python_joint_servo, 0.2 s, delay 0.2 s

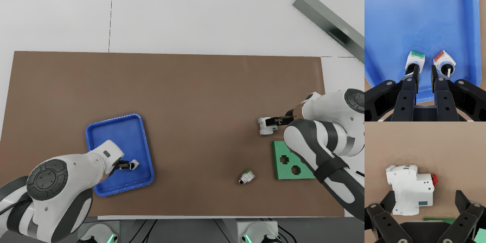R joints 4 11 -8 -121 0 130 -7, 563 -440 52, -1 -2 -100, 6 -100 2, 88. L joints -11 -19 -15 -144 -6 125 -19, 390 250 105, -2 0 -100, 1 -100 0, 20. Camera 461 8 751, 15 -2 -99, 0 -100 2
right.servo_j([0.072, 0.190, -0.141, -2.108, 0.008, 2.269, -0.115])
right.gripper.move(0.088)
left.servo_j([-0.185, -0.337, -0.262, -2.517, -0.097, 2.176, -0.328])
left.gripper.move(0.020)

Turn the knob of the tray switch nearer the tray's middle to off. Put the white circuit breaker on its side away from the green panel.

right.servo_j([0.065, 0.176, -0.140, -2.127, 0.039, 2.291, -0.139])
left.servo_j([-0.192, -0.348, -0.266, -2.535, -0.107, 2.202, -0.351])
